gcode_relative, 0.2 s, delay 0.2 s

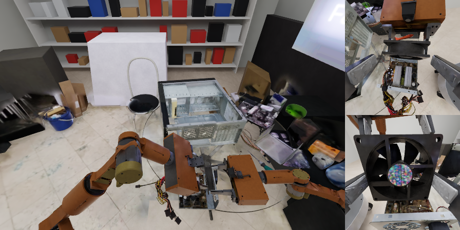R 660 -140 146, 4 99 -15, 100 -4 -1, 80. L 658 -94 196, 14 -68 -72, -99 -7 -12, 84. Base. Camera 402 -1 659, 76 0 -64, 0 -100 0

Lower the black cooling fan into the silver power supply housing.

T1 G91 G1 X0.0 Y0.0 Z0.0 A0.0 B0.0 C0.0 S74.3
T2 G91 G1 X1.6 Y-3.5 Z-5.3 A-0.1 B4.5 C-3.6 S83.9
